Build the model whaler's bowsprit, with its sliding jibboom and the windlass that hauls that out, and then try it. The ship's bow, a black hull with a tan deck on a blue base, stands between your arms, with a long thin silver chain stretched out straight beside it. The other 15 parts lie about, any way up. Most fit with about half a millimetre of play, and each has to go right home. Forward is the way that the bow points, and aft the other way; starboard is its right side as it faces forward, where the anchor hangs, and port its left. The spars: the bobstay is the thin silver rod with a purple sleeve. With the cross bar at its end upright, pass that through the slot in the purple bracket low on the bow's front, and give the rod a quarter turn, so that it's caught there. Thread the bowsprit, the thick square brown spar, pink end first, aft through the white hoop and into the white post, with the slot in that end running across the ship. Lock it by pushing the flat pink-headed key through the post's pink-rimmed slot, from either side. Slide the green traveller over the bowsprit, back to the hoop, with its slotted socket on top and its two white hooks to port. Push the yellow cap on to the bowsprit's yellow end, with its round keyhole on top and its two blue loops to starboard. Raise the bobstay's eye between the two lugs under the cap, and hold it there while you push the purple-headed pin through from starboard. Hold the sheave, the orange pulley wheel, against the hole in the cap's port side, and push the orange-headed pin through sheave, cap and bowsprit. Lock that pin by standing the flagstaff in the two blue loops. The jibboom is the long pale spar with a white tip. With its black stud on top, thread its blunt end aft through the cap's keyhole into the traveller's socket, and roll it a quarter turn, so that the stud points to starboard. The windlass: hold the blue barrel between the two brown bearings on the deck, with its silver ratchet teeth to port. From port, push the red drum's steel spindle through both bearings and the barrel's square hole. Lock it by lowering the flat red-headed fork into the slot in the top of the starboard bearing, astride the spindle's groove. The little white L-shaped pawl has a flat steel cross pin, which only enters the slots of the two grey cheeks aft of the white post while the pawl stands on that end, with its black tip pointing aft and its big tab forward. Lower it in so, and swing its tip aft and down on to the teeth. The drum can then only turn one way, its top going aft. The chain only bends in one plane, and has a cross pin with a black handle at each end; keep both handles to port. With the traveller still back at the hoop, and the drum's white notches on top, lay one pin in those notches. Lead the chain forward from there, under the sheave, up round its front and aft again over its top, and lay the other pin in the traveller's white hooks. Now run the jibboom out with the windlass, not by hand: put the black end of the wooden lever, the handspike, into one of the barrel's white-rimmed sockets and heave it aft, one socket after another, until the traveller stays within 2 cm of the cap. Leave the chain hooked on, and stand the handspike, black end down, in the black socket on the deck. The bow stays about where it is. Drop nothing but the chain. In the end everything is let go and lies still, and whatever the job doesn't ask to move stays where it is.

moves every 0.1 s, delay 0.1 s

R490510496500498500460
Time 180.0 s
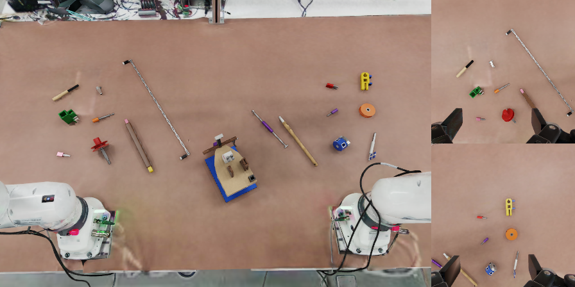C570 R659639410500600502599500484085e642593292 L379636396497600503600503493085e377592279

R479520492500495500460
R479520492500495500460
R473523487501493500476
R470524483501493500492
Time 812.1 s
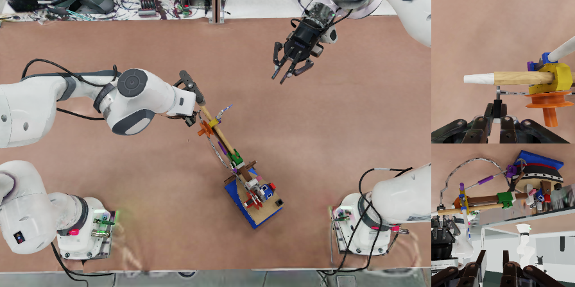C570 R547669361447540425582503443022e630601312 L479707350528592526555507417010e380591272

L507493504
L505493502
L503496499
L502498498
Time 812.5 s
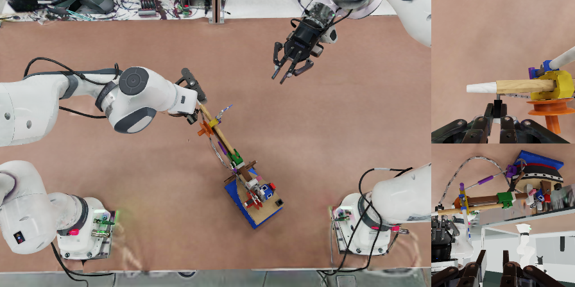C570 R547669361447540425582503443022e630601312 L481706352529592527554508416011e381591272

L501499498
L501499498
L501499498
L501499498
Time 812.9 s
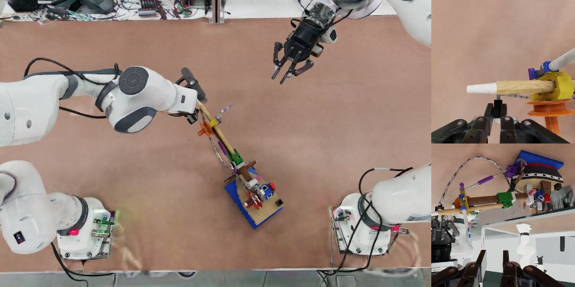C570 R547669361447540425582503443022e630601312 L481706352530592527555507417011e381591272

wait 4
L496499497
L492498494500498500490
L488498491
L484497488501497500490
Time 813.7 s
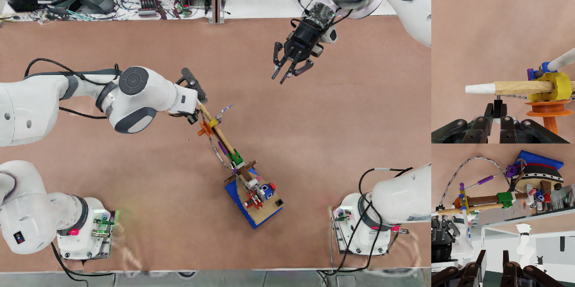C570 R547669361447540425582503443022e630601312 L481706351530592527556506417011e381591272

L483494485502497500490
L484490483503497500490
L487488484503498500490
L489487487
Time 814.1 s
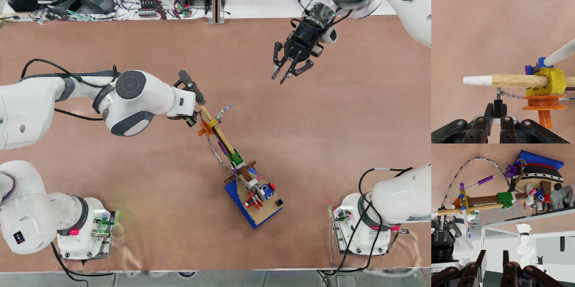C570 R547669361447540425582503443022e630601312 L480705348530591528558506419011e379591271

L489488491
L489490493502500503490
L488494495502500503490
L487496497502500503490
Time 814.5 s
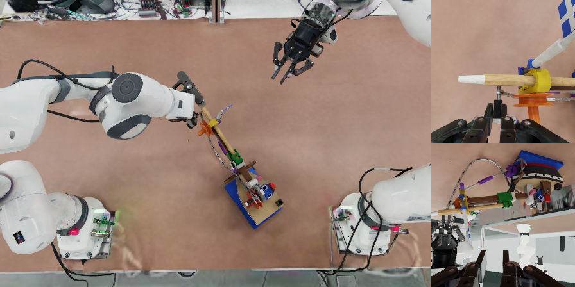C570 R547669361447540425582503443022e630601312 L481702346531591528558505419011e376591269

L487498498502500503490
L487499499502500503490
L487499499502500503490
L487499499502500503490
L488499498502500503490
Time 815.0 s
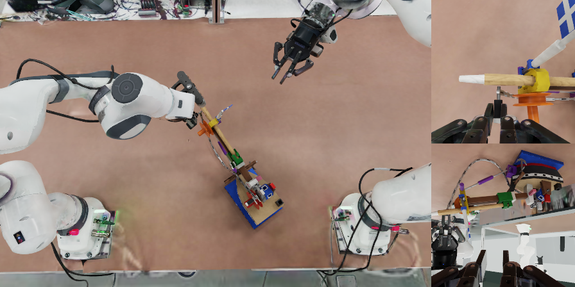C570 R547669361447540425582503443022e630601312 L481701346531591529559506419011e376591268

L490499497
L493500497
L496501497
L498503498
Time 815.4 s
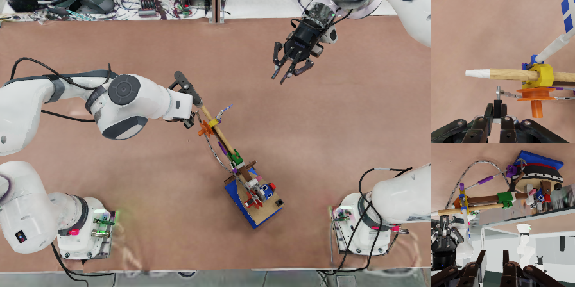C570 R547669361447540425582503443022e630601312 L478700345529591530559508420010e374591266

L500503499
L501502499
L501502500
L501502500
L501502500
L501502500
L501502500
L501502500
L501502500
L501502500
L502501499
L503500499500501502491
L505499498
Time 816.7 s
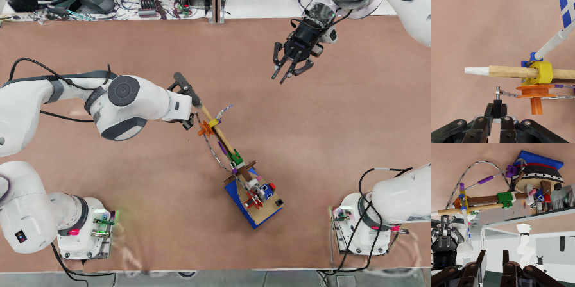C570 R547669361447540425582503443022e630601312 L478701345529591530559508420011e374591266

L506497498
L507496498
L507496497
L506497497
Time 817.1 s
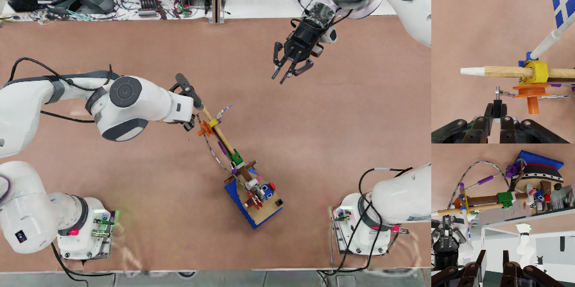C570 R547669361447540425582503443022e630601312 L479700344528591530558509419011e374591266

L506497496
L506497496
L506496496
L506496496
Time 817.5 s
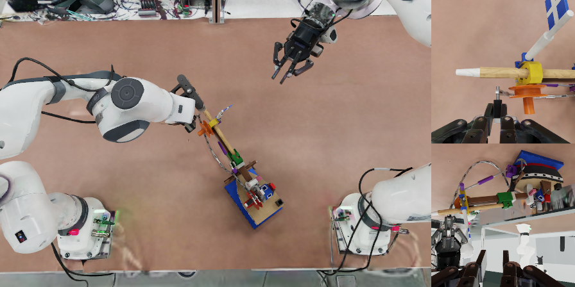C570 R547669361447540425582503443022e630601312 L480700342528591530557509419011e374591265

L506495496
L506495495
L506495495
L506495495
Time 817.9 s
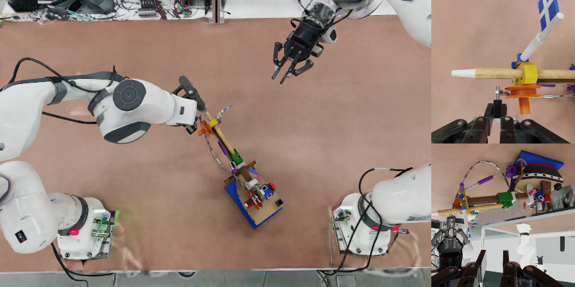C570 R547669361447540425582503443022e630601312 L481700341528591530557509418011e374591265

L506494495
L505495497
L504495498
L503495499
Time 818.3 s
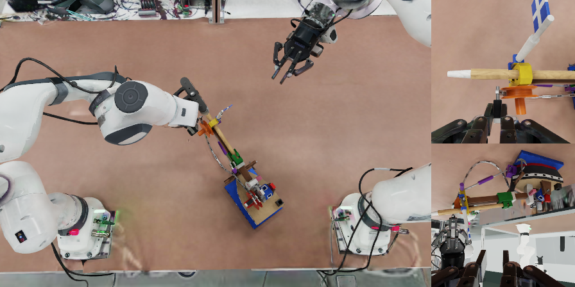C570 R547669361447540425582503443022e630601312 L482699340528591530557509418011e374591265

L503496499
L503496499
L503496499
L503496499
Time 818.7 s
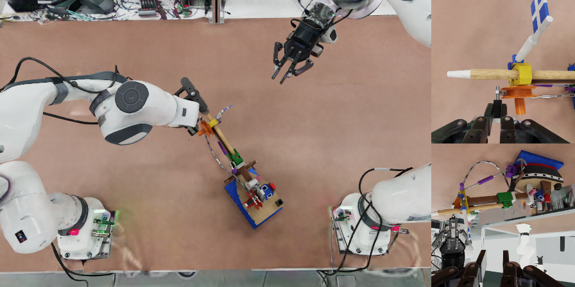C570 R547669361447540425582503443022e630601312 L482699340527592530557510419011e374591265

L502497500
L502498500
hold
hold
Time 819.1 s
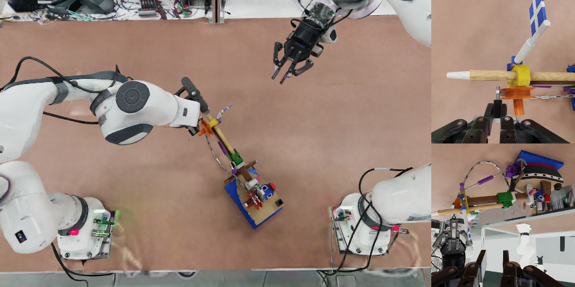C570 R547669361447540425582503443022e630601312 L483698339527592530558509419011e374591265

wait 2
L501498499
L502497497
L504496494
L504495493
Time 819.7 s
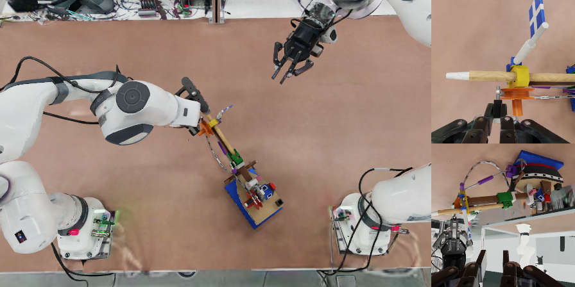C570 R547669361447540425582503443022e630601312 L483698339527591530558509419010e374591265

L505494490
L506493489
L507494487
L508495485
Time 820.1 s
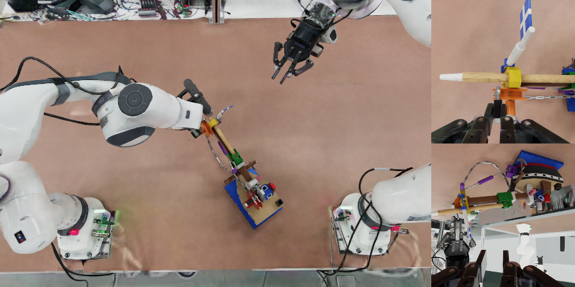C570 R547669361447540425582503443022e630601312 L485697337528591530558509419010e374591264

L509496484
L510497483
L510499483
L509501484
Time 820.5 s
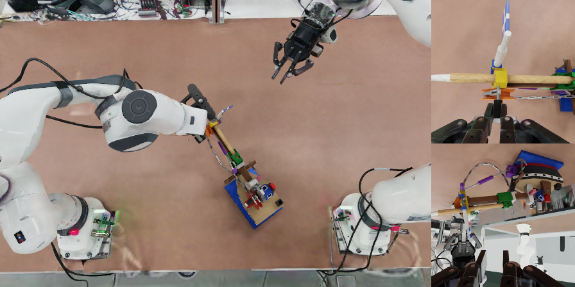C570 R547669361447540425582503443022e630601312 L488696332528591530558509419010e375591264

L507502488
L506503490
L505505492
L506506492
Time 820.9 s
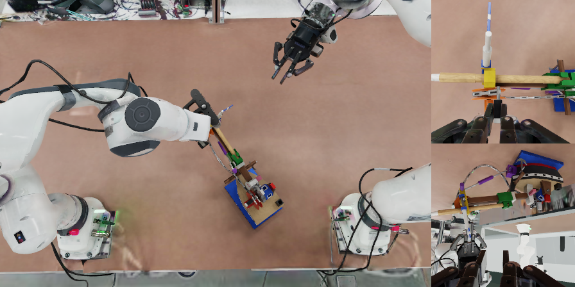C570 R547669361447540425582503443022e630601312 L491696328528591530558509419010e375591263

L505507492
L506508492
L506509492
L506509493
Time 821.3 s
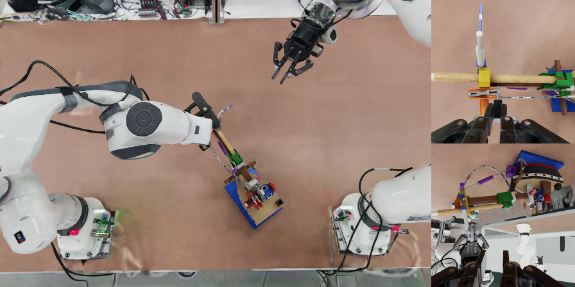C570 R547669361447540425582503443022e630601312 L492696326528591530559509419010e375591263

L505509495
L504509497
L503509498
L503509499
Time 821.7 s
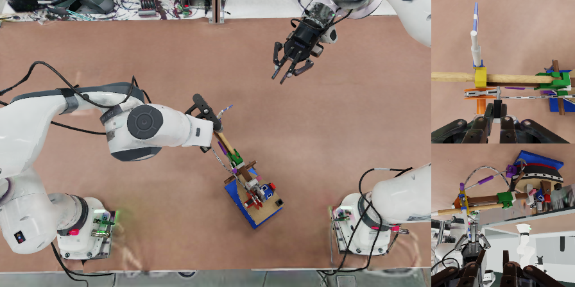C570 R547669361447540425582503443022e630601312 L492696325528591531559509420010e375591262

L503509499
L503507500
L502504500
L501501501
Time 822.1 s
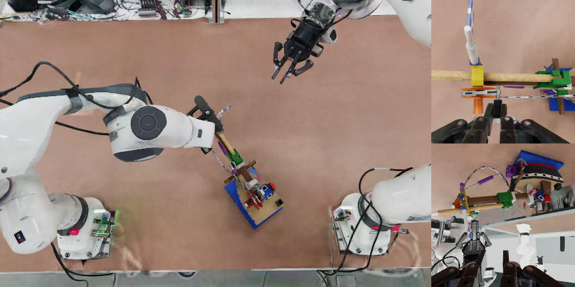C570 R547669361447540425582503443022e630601312 L493698325527592530559509419010e377591263

hold
L500498502
L500498502
L500498502
L499498502
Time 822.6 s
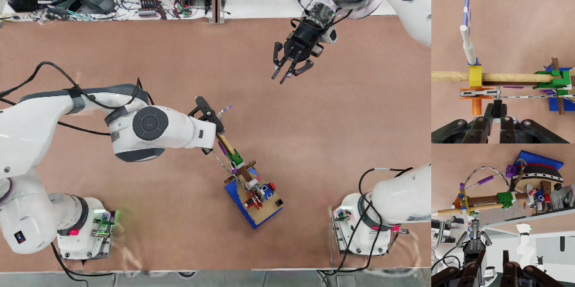C570 R547669361447540425582503443022e630601312 L493699325527592530558509419010e378591264

L499498501
hold
hold
hold
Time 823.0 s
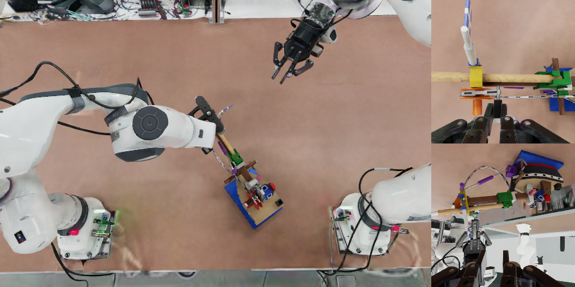C570 R547669361447540425582503443022e630601312 L493699325527592530558509419010e378591264

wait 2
L504501493500500501490
L509503486
L514505479
L517507475
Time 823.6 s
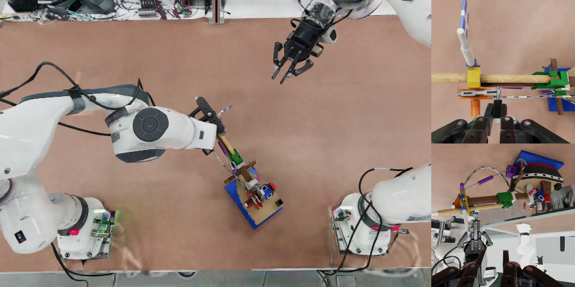C570 R547669361447540425582503443022e630601312 L494698323528591530558509419010e378591263

L518510474
L519513474
L519515475499499503490
L520515474499499503490
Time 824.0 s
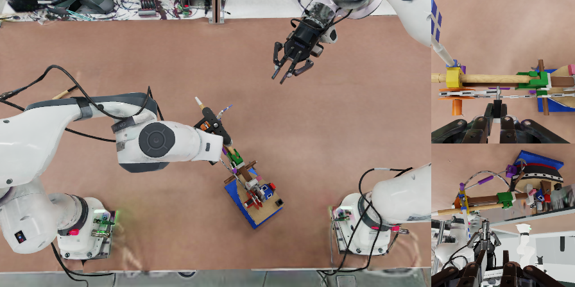C570 R547669361447540425582503443022e630601312 L499699316529591531558509419011e380591263

L520515474499499503490
L520514474499499503490
L519514475499499503490
L519513475499498503490
